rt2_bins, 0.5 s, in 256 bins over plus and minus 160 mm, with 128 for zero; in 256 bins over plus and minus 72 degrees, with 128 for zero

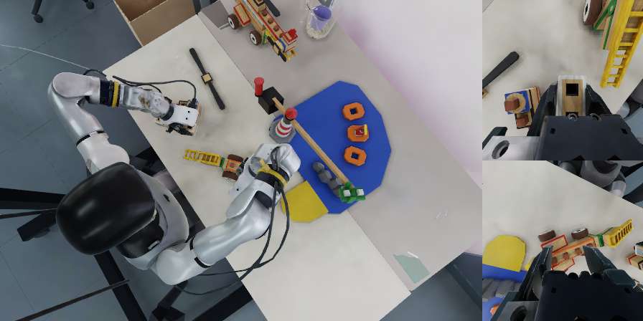R 245 -75 138, -28 2 -96, -25 96 10, 47. L 217 164 65, 28 -43 -86, -82 -58 2, 31. Camera 177 -135 900, 11 15 -98, 78 -63 0

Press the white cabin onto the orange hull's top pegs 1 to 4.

0 114 137 139 123 157 77 111 120 86 170 72 122 136 255
